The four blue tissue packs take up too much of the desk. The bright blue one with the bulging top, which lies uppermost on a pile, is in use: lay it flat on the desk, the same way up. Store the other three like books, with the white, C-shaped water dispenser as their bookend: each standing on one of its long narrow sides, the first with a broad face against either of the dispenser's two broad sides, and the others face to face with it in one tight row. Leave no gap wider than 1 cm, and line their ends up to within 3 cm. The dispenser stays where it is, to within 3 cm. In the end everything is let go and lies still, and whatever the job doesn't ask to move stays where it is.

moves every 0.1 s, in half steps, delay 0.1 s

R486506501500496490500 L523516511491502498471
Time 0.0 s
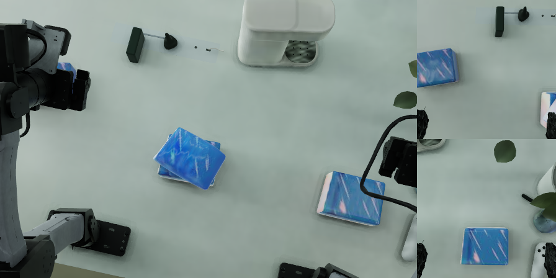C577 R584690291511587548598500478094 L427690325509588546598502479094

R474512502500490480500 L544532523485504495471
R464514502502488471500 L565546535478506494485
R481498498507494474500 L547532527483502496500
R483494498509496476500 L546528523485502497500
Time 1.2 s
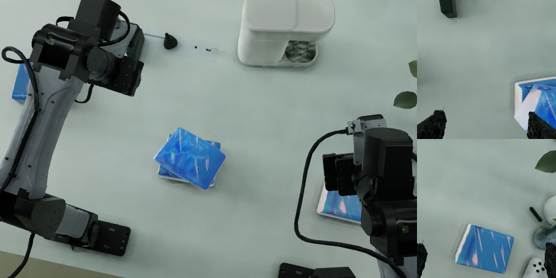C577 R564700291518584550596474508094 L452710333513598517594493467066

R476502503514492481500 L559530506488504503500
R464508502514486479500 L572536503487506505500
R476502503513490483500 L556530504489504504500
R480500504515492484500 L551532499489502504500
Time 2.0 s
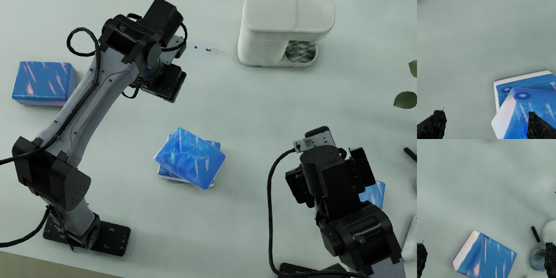C577 R550707289519579558587459528094 L470724331507600500591493460066

R478502505519490484500 L552536487490504508500
R467508501519484482500 L563546480488506511500
R478502503517490486500 L552538483490506508500
R480500504520490488500 L547540480490504510500
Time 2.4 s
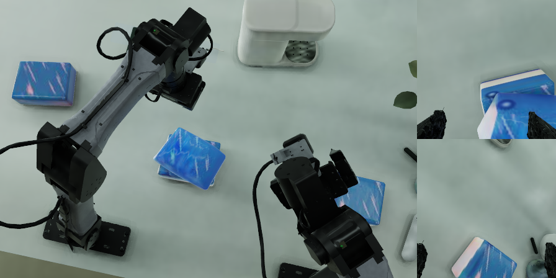C577 R544711289518576563580452536094 L479731328503600493590494456066

R478502505522488487500 L546540476490504510500
R469506500521484485500 L555548470488508513500
R480500504520488488500 L545542472490506512500
R478498505522488487500 L541542471490506512500
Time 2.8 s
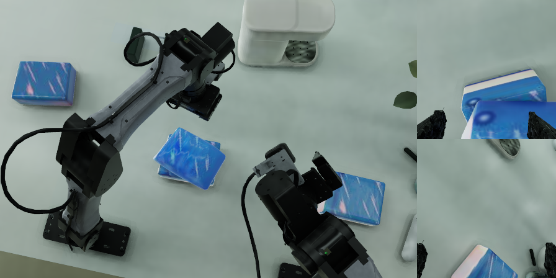C577 R538715288515572568574446541094 L487739324497599487588496452066

R476502501523486485500 L540542469491506514500
R465508497523480483500 L547550461491508516500
R456514495527476482500 L534538468493506514500
R449516493531474481500 L514520481494500510500
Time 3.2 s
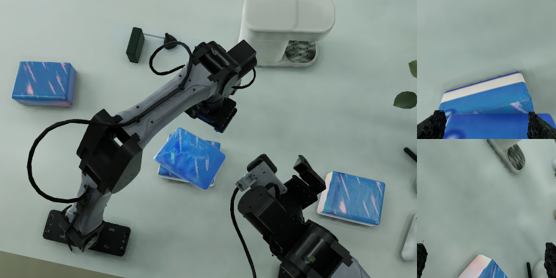C577 R532719286512567573564439546094 L494746318491598483585499448066

R442518488535472480500 L500500498499496504500
R438514489539474481500 L497496503
R459500499532484489500 L497496503
R457500499532488489500 L495496503
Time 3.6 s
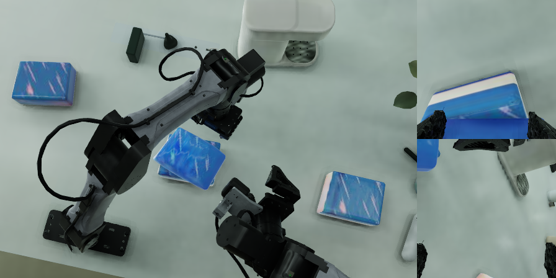C577 R523726282504559580549429550094 L496748316489598482585500447066

R450504496534486488500 L494496501
R456506493530488487500 L492500500
R451510490532488485500 L489502496495500505500
R443504492536488488500 L489502496495500505500
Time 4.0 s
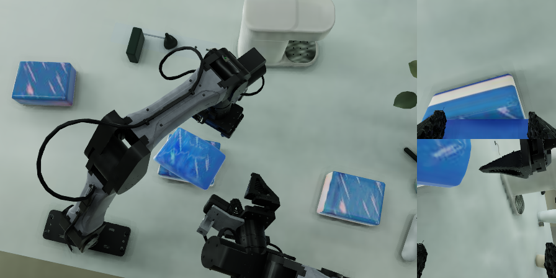C577 R514731279497551586538421548094 L496747317490598483585500448066

R446506489532488489500 L489502494495500505500
R447508491533490485500 L490500494
R441506492533492485500 L495498495
R443510492533492483500 L497500497
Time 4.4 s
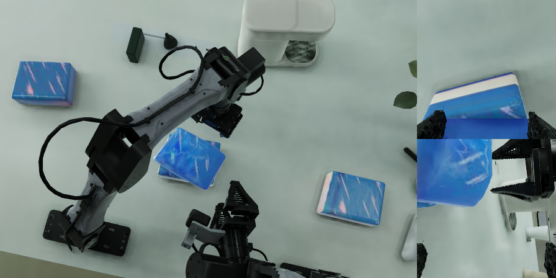C577 R505735277492541591527413542094 L495748317489598482585500448066

R441514494533494481500
R442512498533498481500
R441512501530498479500
R453494502524500489500
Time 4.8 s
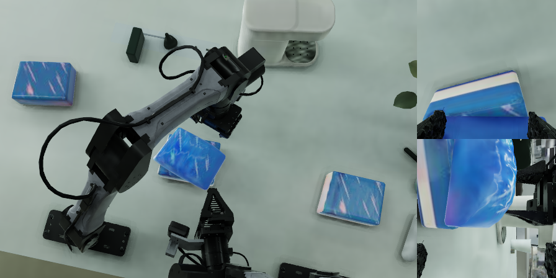C577 R495744274490531594509406532094 L495748317488597481585501448066

R454480506522502497500
R459478507522504497500
R460488507519504494500
R466490503519504494500
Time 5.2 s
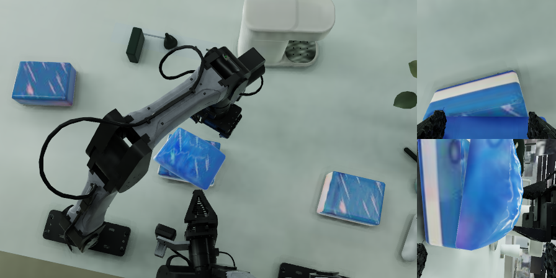C577 R488746275490526596503403526094 L495748317488597481585501448066

R472486504517504494500
R476484503516504497500
R478486503514506497500
R480488502514506497500
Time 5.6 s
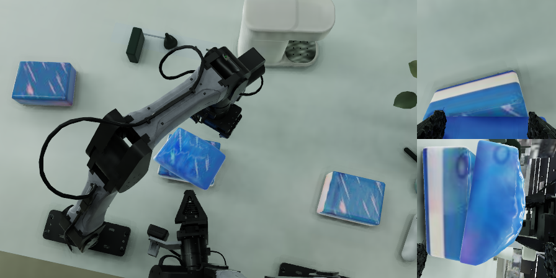C577 R484748275490522597499403522094 L495748317488597481585501448066

R480490502513506495500
R486490501513504495500
R490486500512504497500
R494482499510504500500
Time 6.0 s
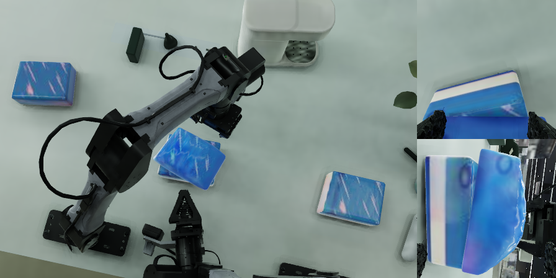C577 R482749276490520597496402520094 L495748317488597481585501448066

R496484499508504500500
R498484500508506500500
R498484500508506500500
R498488500508504500500
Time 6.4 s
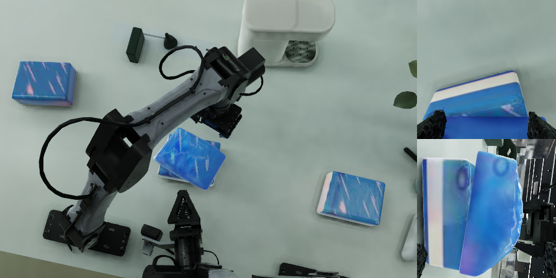C577 R481748276491519598497402519094 L495748317488597481585501448066

R502496500506502499500
hold
hold
hold
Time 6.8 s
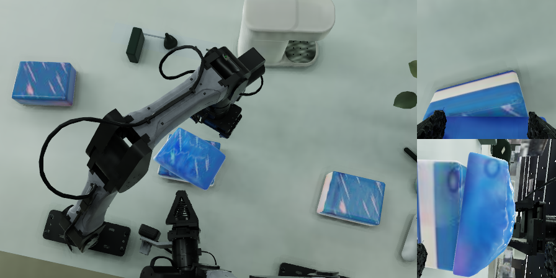C577 R480746276492516598497401516094 L495748317488597481585501448066

R504504499
R504504499
R504504499
R504504499
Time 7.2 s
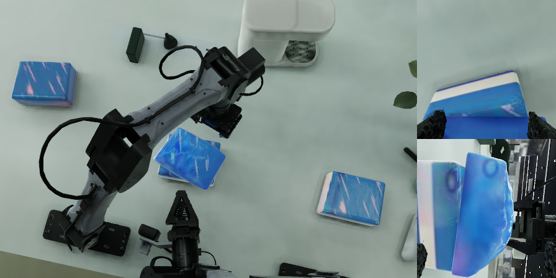C577 R480746276492515599498401515094 L495748317488597481585501448066

R502504500
hold
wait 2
R499506513 L490514482
R497510525 L478528464
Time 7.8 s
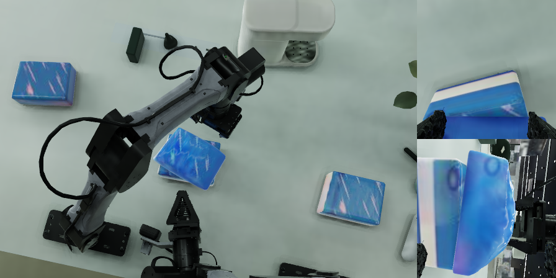C577 R481746276492515599497401515094 L495748317487597481585501448066

R497510525 L483524467
R493510534 L497490476510500490500
R490508537 L500470480514500487500
R488510541497498503500 L496468470512500489500
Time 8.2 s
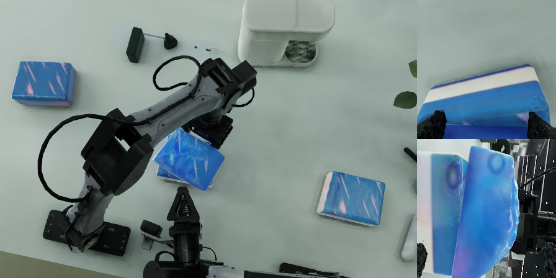C577 R481748279493514599496401514094 L489754311483596477585502448066

R490510539 L495468466510500492500
R487508534497496503500 L498470472510498492500
R488504521497496503500 L505472485510498490500
R488502513497496503500 L508472488510498490500
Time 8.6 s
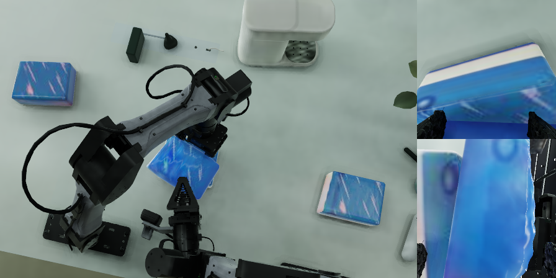C577 R481749284494515599495401514094 L486753307483596477585502447066

R490500508497496505500 L508474488510498490500
R490500508497496505500 L504474483510498490500
R491500508497496505500 L504472481510498490500
R491502508 L504472483510498490500
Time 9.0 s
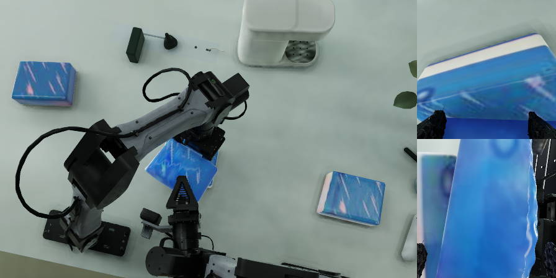C577 R481750284493515599495401515094 L485752304483596477585503447066

R493502508 L508474488510498490500
R495500503 L510476492508498490500
L511478496508498490500
L513478495508498490500
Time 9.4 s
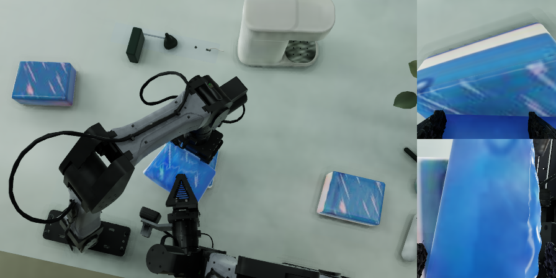C577 R480750285492516598496401516094 L484752303483596478585503447066

L511478496508498490500
L512478497510498490500
L512480497509498492500
L508488500505498495500
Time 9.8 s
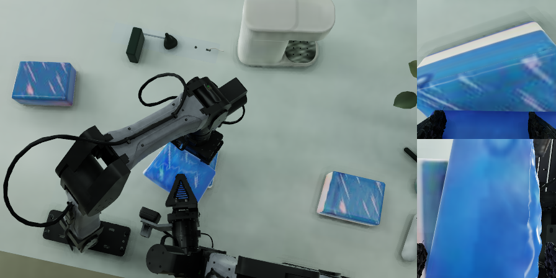C577 R480750285491516598496401516094 L484751302485597479585502447066

L504498501
hold
hold
hold
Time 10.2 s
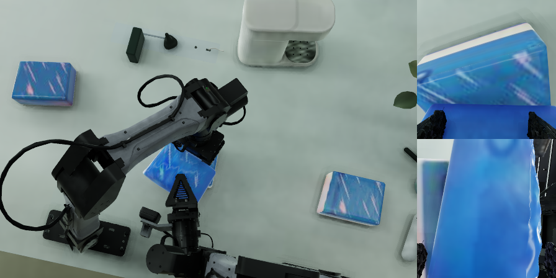C577 R480750285491516598496401516094 L485749302487597482585501448066

R500498500500502500460
R500500500500502500460
R500500500500502500460
R502500500500502500460
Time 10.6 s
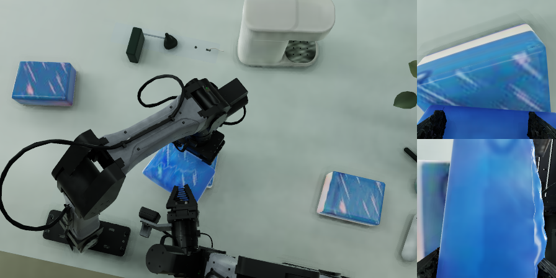C577 R479750285491516598497401516052 L486749302488598482585501448066

R502502500500502498460
R504506499499500496460
R504506499499500496460
R504506499499500496460
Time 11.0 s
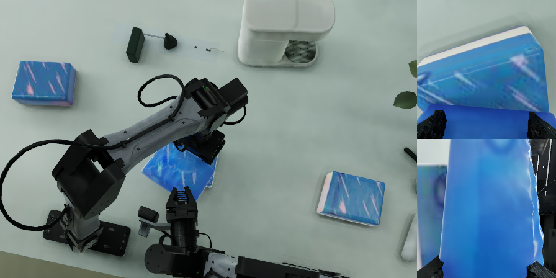C577 R479749285492516598499401516043 L486749303488598482585501448066

R505496495498500492490 L497488525498496502500
R508488490497500488490 L495476552498492502500
R506484490498500490490 L497476554497492503500
R512476491498502492490 L472488559495486505500
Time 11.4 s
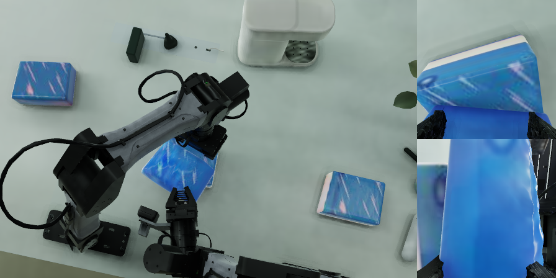C577 R479749285492516598498401516043 L487747305490598483586500449066

R512470491497502497490 L448500552491480508500
R512464491498500500490 L439502556493476508500
R530460498497502507490 L434502561495474505500
R546460504496504511490 L433502560495474505500
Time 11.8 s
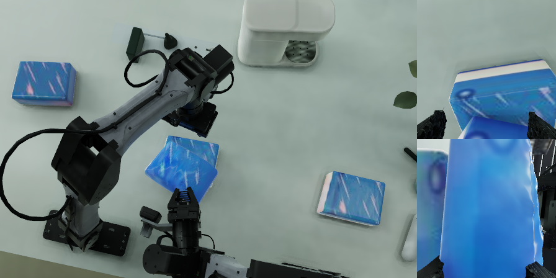C577 R481747285494518598494402518042 L482745316492598482592500460066

R563458509494508518490 L431504558493474506500
R547464510496506517490 L452504541493482506500
R556468521496510519490 L471506519493492504500
R565476527496510521490 L490506500493500504500
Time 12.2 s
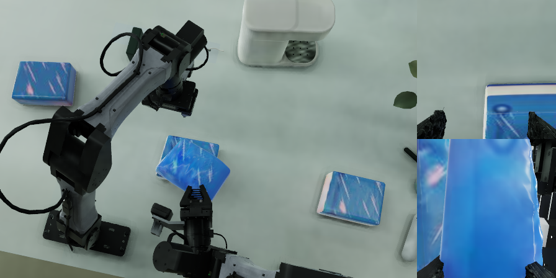C577 R489742286496522598497402521042 L472745326496598482597500476066

R581474534495514524490 L495504495495504503500
R556472525498510521490 L495504495495504505500
R549474526499510523490 L495506495495504505500
R554484531499512523490 L495504497495502503500
